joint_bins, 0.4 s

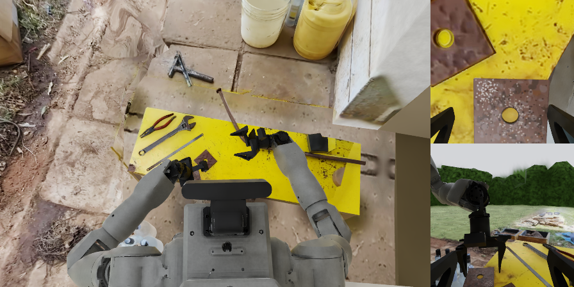R joints -12 -28 27 80 -44 13 84, 486 -57 177, -17 96 24, 98 17 1, 88. L joints 1 41 -35 -114 -25 50 60, 398 128 29, 15 -30 -94, -96 -26 -6, 89. Camera -1 21 1383, 38 0 -93, -1 -100 -1

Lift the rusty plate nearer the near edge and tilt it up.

128 128 128 128 128 128 128 250 124 123 130 132 122 123 130 255
